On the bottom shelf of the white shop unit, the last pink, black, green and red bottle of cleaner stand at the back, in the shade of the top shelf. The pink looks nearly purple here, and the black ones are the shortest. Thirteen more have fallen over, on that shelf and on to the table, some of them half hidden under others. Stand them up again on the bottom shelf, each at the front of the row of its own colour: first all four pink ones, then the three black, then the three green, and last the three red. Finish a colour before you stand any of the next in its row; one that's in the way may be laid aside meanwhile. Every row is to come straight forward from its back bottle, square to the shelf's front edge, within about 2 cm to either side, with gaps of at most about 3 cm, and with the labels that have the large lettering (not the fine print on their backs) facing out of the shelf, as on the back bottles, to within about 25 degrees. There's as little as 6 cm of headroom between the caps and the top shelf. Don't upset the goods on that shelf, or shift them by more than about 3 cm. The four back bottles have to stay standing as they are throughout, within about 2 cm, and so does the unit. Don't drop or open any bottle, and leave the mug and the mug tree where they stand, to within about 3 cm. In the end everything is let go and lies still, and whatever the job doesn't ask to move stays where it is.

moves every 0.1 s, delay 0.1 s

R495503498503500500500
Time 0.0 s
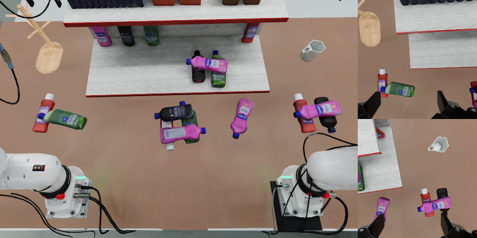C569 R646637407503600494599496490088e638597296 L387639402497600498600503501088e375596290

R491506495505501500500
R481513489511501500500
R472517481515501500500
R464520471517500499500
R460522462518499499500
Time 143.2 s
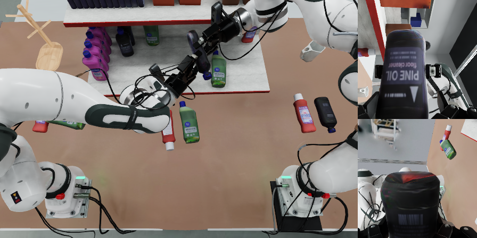C569 R513667378418520446513598516070e621608318 L522664375567481572488402485088e397599286

L505505503
L503505499
L502503497
L500500496
L499497498
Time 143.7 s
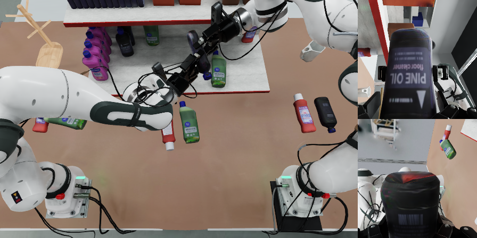C569 R513667378418520446513598516070e621608318 L524666376567482572489402486088e399599287

L497497499
L497497500
L497497500
L498497499
L498497498
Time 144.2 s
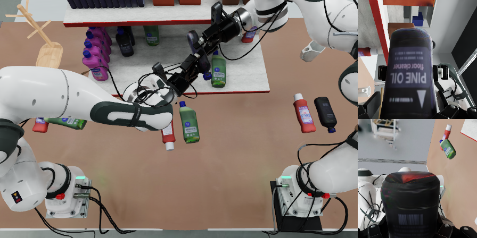C569 R513667378418520446513598516070e621608317 L524666376568482571488402486088e399599287

L498497498
L498497498
L498497499
L498498499
L498499499
L498500499
L498501499
L498501499
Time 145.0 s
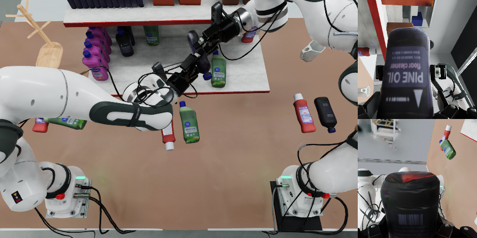C569 R513667378418520446513598516070e621608317 L524666376567481571488402485088e399599287

L498501500
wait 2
L499500500500500500460
L499500500500500500460
L500499501500500500460
L500498501500500500460
R500500500500500500519 L500499501500500500460
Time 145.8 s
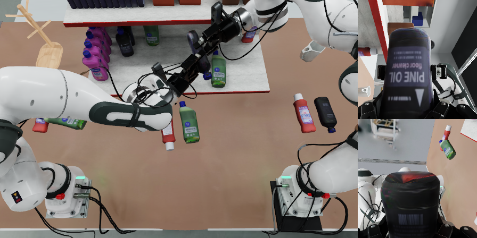C569 R513667378418520446513598516070e621608317 L524666376568482571488402486072e399599287

R500500500500500500519 L500499501500500500460
R500500500500500500519
R500500500500500500511 L500497501
R503501503 L498494497
R505500504 L494496492
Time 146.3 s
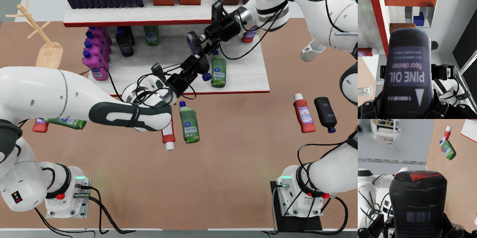C569 R513666378418520447513598517089e621608317 L523667376568483572489402486072e398599287

R508496507499501500500 L484500487499499499490
R511493510 L475504482498497499490
R519493514 L466511490493491498490
R526494518 L461516500489486498490
R535501518503501499500 L461515511488483496490
R540509516508500498500 L464514518488482495490
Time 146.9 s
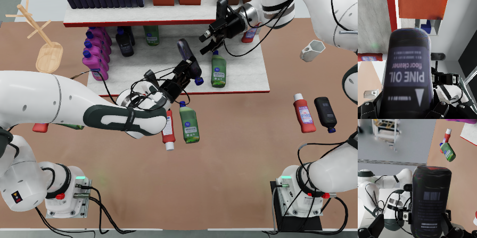C569 R519663382417520449513598518089e623607316 L512675375560490580489401496072e395598284

R544516509513500496500 L467514523488482493490
R545520501517501495500 L468515525488483492490
R546523494517502494500 L469517527489483490490
R546525490517504493500 L469520528489483488490
R545527488516506492500 L470523529489483487490
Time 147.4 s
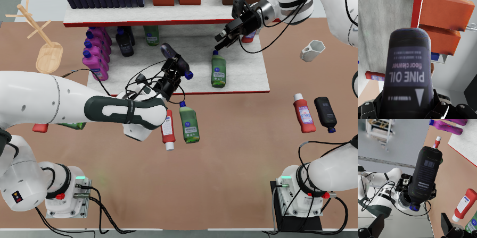C569 R533667386417531454517593533089e627604312 L501681382543499590480402508072e395598284

R545527488515507491500 L471525530490483486490
R546527488514508490500 L472525531491483485490
R547527488512508490500 L472524532492484484490
R547527488511509490500 L473523533493484483490
R547526488510509490500 L473522534493484483490
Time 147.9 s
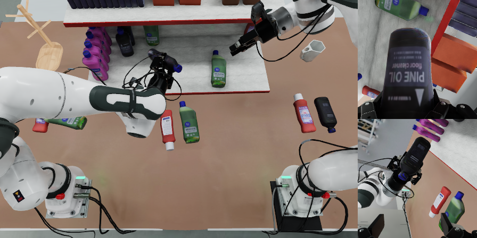C569 R551676383417547470530583546089e631597296 L486691392524508597458411518072e397599288

R547526488509509489500 L473522534494484482490
R547525488507509489500 L473522533494485482490
R546524489506510489500 L472522532494486482490
R547523490506510489500 L472523531493486482490
R547523490505510488500 L471523531493487481490
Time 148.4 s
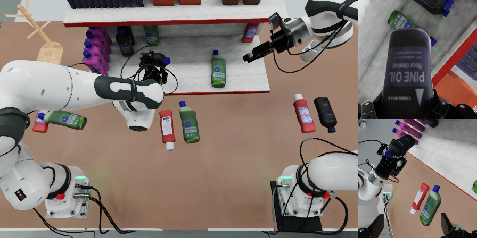C569 R567684380421559485546575548089e634594283 L473700401510514599435426517072e399601292

R547522489504509488500 L471523530492487481490
R547521489503509487500 L471524530492488481490
R547520490502510487500 L470524529492488481490
R547520491501511487500 L470524528492489481490
R546519491500511487500 L469524527492489481490
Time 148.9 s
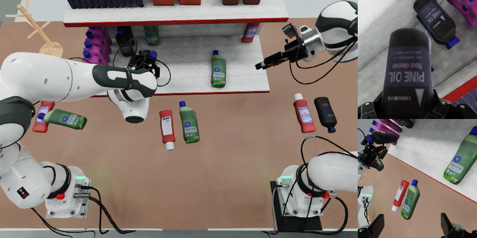C569 R583692377429570497561565545089e636593272 L459708410501523597417446513072e398602297

R546518490499511487500 L469523527492490482490
R546518490499510487500 L469522527492491482490
R547517491499510487500 L469521527493492482490
R547517492499510487500 L469521527493492482490
R547517492498510487500 L468521526493493483490
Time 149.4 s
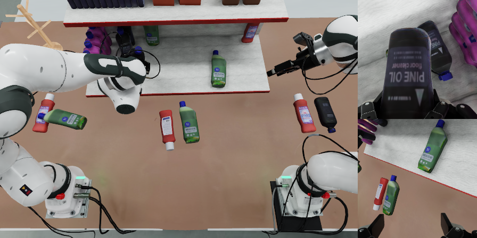C569 R597699374438579504574556538089e636594264 L446715416496533594406467507072e395602300

R547516492498510486500 L468521525493493484490
R547516492498509486500 L468520525493494484490
R546516492498509487500 L468519526493494484490
R546516492498509487500 L472518531493494484490
R546516492498509487500 L475518537493494485490
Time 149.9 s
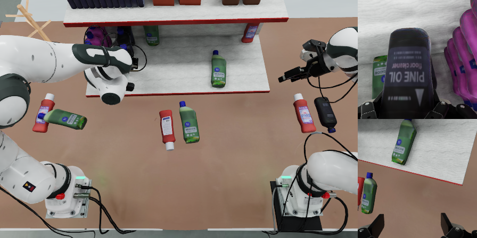C569 R616706371453588508586543528089e635594259 L429723422495545589400491499072e391603305

R546516492497508487500 L487516546495497490490
R546515492497507487500 L497516553498499494490
R546515493497507487500 L506513543
R546515494498507487500 L511512531
R546515494498507488500 L512510518
